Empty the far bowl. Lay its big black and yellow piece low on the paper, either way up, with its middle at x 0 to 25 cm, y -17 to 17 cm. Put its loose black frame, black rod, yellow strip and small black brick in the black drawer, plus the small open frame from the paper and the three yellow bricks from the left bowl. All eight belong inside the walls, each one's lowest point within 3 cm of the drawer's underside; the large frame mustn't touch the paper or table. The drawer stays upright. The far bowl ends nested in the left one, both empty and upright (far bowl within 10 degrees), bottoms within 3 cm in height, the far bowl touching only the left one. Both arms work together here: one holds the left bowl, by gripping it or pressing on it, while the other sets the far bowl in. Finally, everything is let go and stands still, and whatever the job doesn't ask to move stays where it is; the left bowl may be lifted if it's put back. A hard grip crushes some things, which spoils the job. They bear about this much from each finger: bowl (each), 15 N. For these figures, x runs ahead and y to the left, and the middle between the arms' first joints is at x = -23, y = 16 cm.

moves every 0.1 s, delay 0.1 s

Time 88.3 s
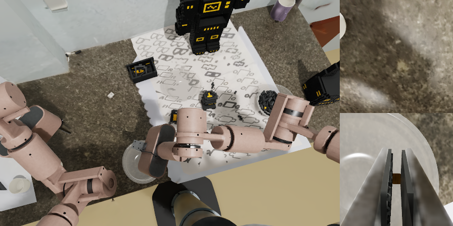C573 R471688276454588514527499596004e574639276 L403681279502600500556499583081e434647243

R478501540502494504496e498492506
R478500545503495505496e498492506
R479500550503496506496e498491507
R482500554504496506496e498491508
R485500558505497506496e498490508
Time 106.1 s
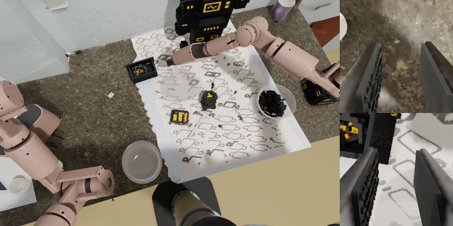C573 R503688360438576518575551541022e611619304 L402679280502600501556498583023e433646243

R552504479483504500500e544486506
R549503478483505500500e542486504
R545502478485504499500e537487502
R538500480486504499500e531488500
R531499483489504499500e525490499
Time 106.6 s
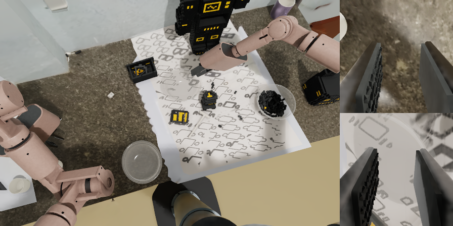C573 R526689349439579499578560519023e631613307 L402679280502600501556498583023e433646243

R523499487492503499500e519493499
R514499492495501500500e511496499
R505499497e504498500
hold
hold
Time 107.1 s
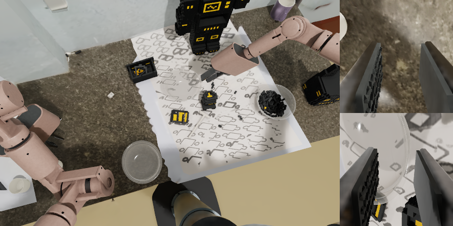C573 R534688343439579493578562509023e638610306 L402679280502600501556498583023e433646243

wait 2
L501501500e499500500
L502504501500503498500e498502498
L505509502501507496500e497504496
L508514503501510495500e495507493
L512518502501512493500e493510490
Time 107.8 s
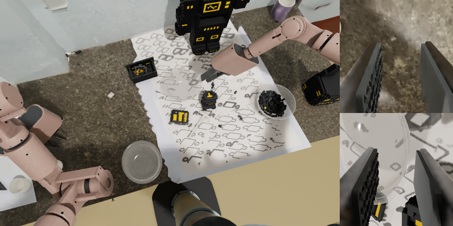C573 R534688343439579493578562509023e638610306 L404681280505600501561496579023e432647242

L515521501502514492500e492512488
L518524501502516490500e491513486
L522525499502517488500e490513485
L526524496503517486500e489514483
L529523494504517485500e489515480
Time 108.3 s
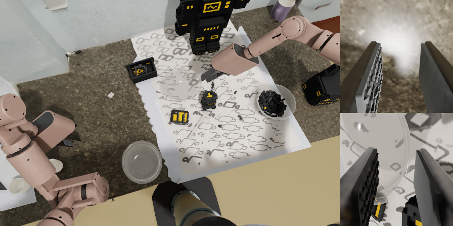C573 R534688343439579493578562509023e638610306 L414692281524597501579480558023e427653236

L531521492505517484500e488515479
L533517489505517482500e488514478
L534513486506516481500e488514478
L535509485506514481500e489513477
L534505484506512481500e489512477
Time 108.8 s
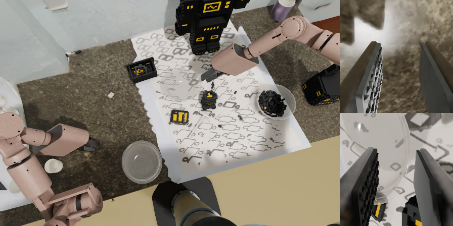C573 R534688343439579493578562509023e638610306 L431700277553585499582450529023e422660225

L531500483507511481500e489511478
L529495483507510482500e490510478
L526492484506508482500e490508480
L522490485506506483500e491507481
L518489487505504485500e492506483
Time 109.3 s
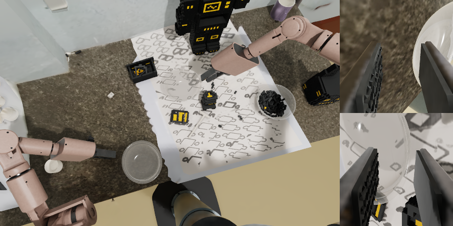C573 R534688343439579493578562509023e638610306 L447698269577563496563423506023e417665215

L515489489504503488500e494505485
L511490491503503490500e495504488
L507493493503502493500e496502491
L504496496502501496500e498502494
L502499498e499501497
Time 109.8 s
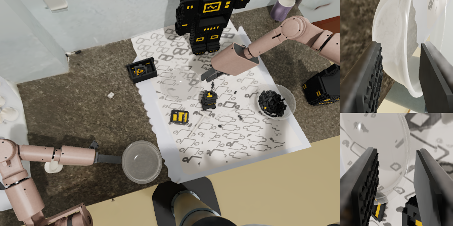C573 R534688343439579493578562509023e638610306 L453694264587548495548412498023e414667209

hold
hold
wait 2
R498505500 L502500500
R497509499 L503501501499500500500
R496511498 L504502501
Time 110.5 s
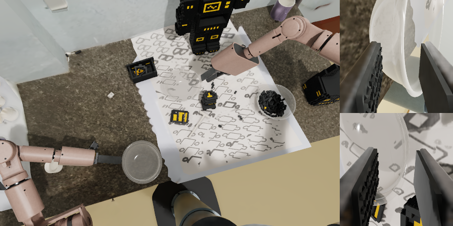C573 R534689344439579493578562509023e638611306 L453693264588548496547412498023e414667208

R495512498 L505502501498500500500
R495512498 L505502501
R496512498 L504502502499500501500
R496509498 L502502501
R495507499
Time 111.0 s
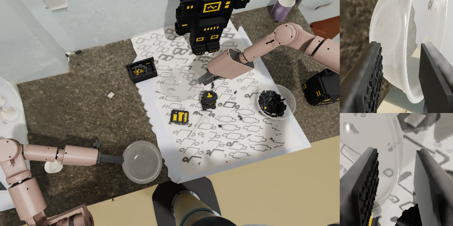C573 R532695343439579493578561509023e635614306 L455695264588548495548412500023e415667209

R497504500
hold
R500500500500501500485 L501500500500500500483
R500500500500501500485 L501500500500500500483
R500500500500500500494 L500500500500500500494
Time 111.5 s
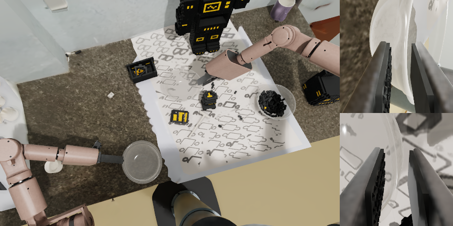C573 R531696343439579493578561509011e634615306 L455695265587548495548412500008e415667209

hold
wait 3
R500497500
R500494500
R500492500
R500491500
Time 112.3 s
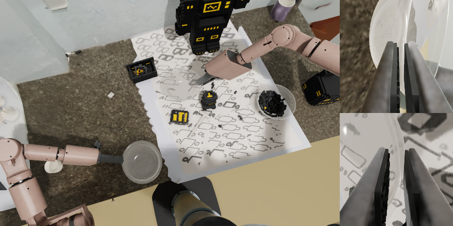C573 R530695343439579493578562509008e634614306 L455695265587548495548412500003e415667209

R500492500
R500493500
R501494501
R500494500
R500495500
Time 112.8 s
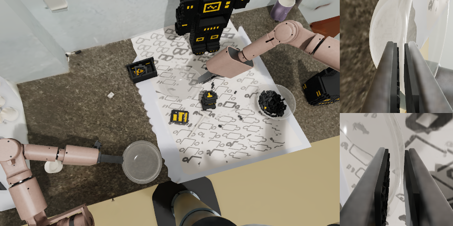C573 R530692343439579493578562509008e635612306 L455695265587548495548412500003e415667209

R500495500
R500495500
R500495500
R500496500
R501497500
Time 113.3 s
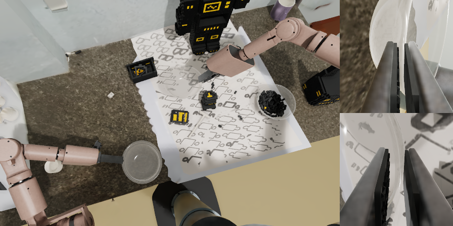C573 R530689343439579493578562509008e636611307 L455695265587548495548412500003e415667209

R500497500
R500497500
R500497500
R500498500
R500498500
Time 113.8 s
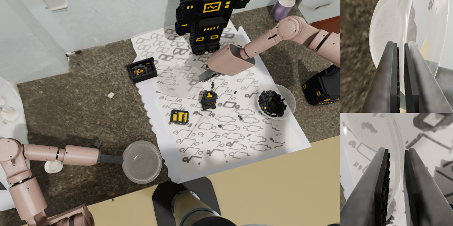C573 R530688343439579493578562509008e636610307 L455695265587548495548412500003e415667209

R500497500
R500497500
R500498500
R500498500
R500497500
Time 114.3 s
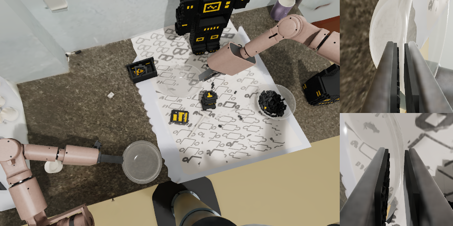C573 R530686343439579493578562510008e636609307 L455695265587548495548412500003e415667209

R500497500
R500498500
hold
Le505500502
Le505500502
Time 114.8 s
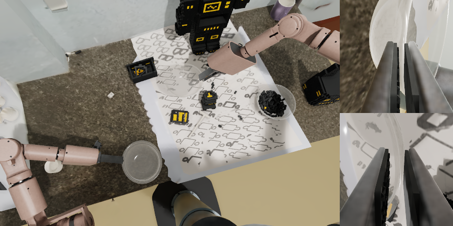C573 R530685343439579493578562510008e636609307 L455695265587548495548412500003e415667209

hold
hold
hold
L500500500500500500517
L500500500500500500517
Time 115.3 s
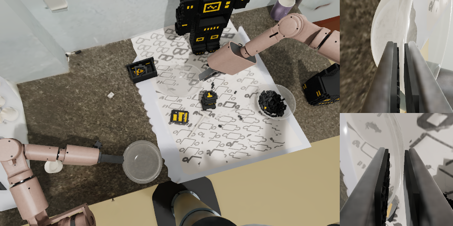C573 R530685343439579493578562509008e636609307 L456695265587548495548412500003e416668209

L500500500500500500507
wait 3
L501500500
L502500500
L503500500
L502500500
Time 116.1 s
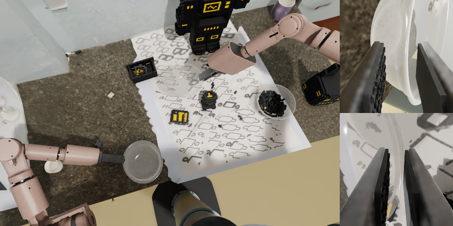C573 R530685343439579493578562509008e636609307 L456695265587548495548412500019e416668209

hold
hold
L500501500500500500486
L500500500500500500486
hold
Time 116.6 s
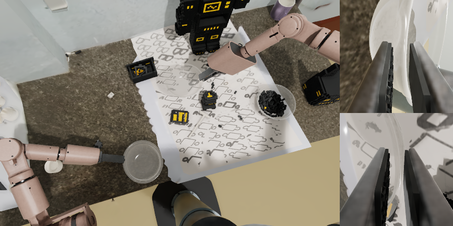C573 R530685343439579493578562509008e636609307 L456695265587548495548412500009e417668210

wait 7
L499500500
L498500500
L498500500
hold
hold
hold
hold
hold
L499500500
L498500500
L498501500
L498500501
hold
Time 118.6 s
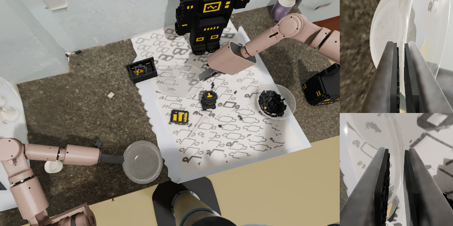C573 R530685343439579493578562509008e635608307 L456695265588548495548412500003e416667210

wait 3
R486498487500497500500e492498502
R451493451500490500500e470495505
R416487405499482500500e444490507
R406484368499475500500e426485504
R445490413500483500500e452489501
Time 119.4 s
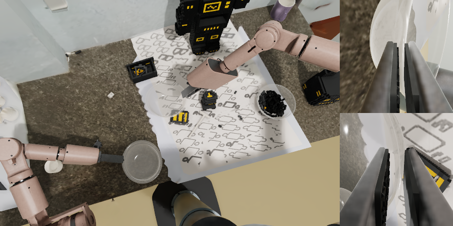C573 R508682317441579482576561520008e623606309 L455695265588548495548412500003e416667210

R461493412501484499500e454488497
R466496400501483497500e448485494
R474495411501484498500e455487493
R491498462501493499500e480494496
R498500492
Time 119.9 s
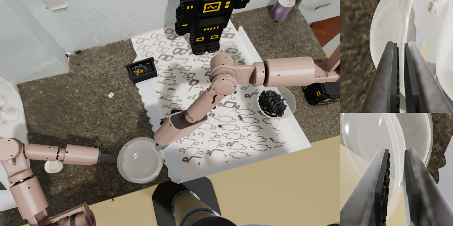C573 R489679274450580468570560540008e599600308 L455695265588548495548412500003e416667210

R500500500
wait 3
R500507502500500501500e502506500
R500519505500500502500e505516499
R501522505500500502500e506518498
R501513502e504510499
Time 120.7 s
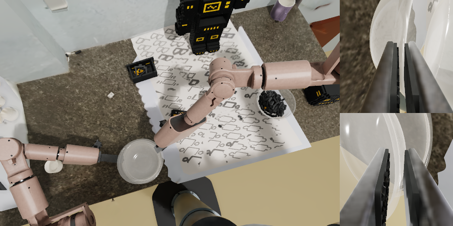C573 R489682273449580468568560541008e599602307 L455695265588548495548412500003e416667210

R501504500
hold
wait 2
R499503500499500501500
R498507500498500501500
R499508500
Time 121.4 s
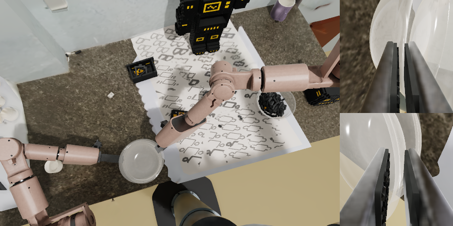C573 R489687274448579467568561541008e600606307 L455695265588548495548412500003e416667210

R499506500
R499504500
R500504500
R500503499
hold
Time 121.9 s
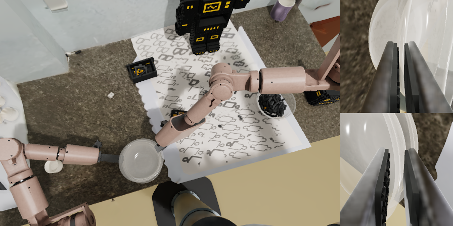C573 R488689274448578466568562540008e600608306 L456695265588548495548412500003e416667210

R500500500500500500508
R500500500500500500508
hold
hold
hold
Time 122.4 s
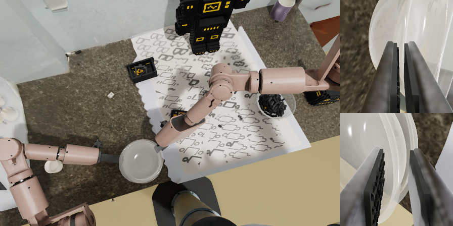C573 R488689274448578466568562540015e600608306 L456695265588548495548412500003e416667210

hold
R503496502
R505492504
R506490505
R507490505
R507490505
R506490505
R506491505
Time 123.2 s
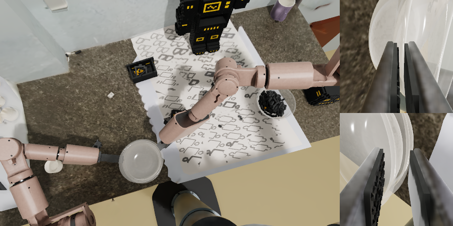C573 R492685276448579466567562540015e603605308 L456695265588548495548412500003e416667210

R507490505
R504494503
R501498501
hold
hold
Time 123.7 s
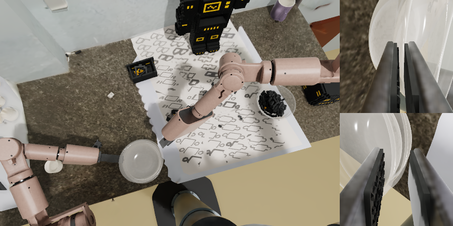C573 R494682278448579467567562540015e605603308 L456695265588548495548412500003e416667210

L497500500500500500507
L493499500500500500507
L494499500
L493497501
L491494501
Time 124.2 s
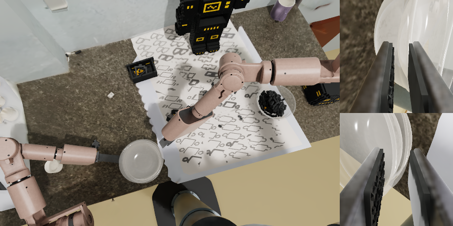C573 R494682278448579467567562540015e605603308 L453695265587548495548412500008e414667210

L488492501
L488493501
L488493501
L489492501
L493495500
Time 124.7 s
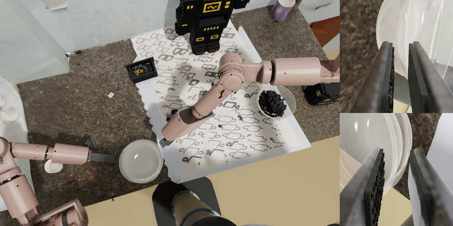C573 R494682278448579467567562540015e605603308 L448691266587548495548412500008e411665212

L497499500
hold
hold
hold
hold
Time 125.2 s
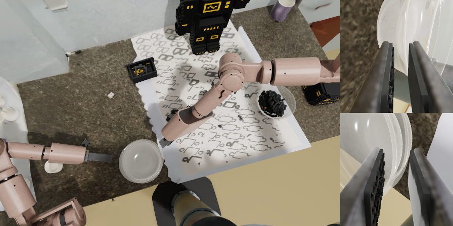C573 R494682278448579467567562540015e605603308 L446690266587548495548412500008e410665212

hold
hold
hold
hold
hold
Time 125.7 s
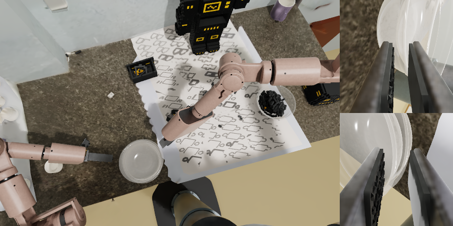C573 R494682278448579467567562540015e605603308 L446690266587548495548412500008e410665212

hold
hold
hold
hold
hold
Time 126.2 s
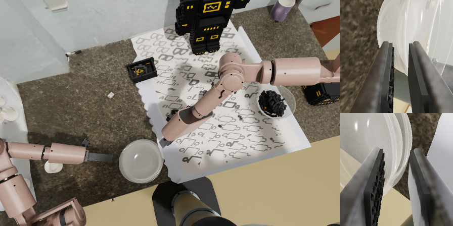C573 R494682278448579467567562540015e605603308 L446690266587548495548412500008e410665212

done
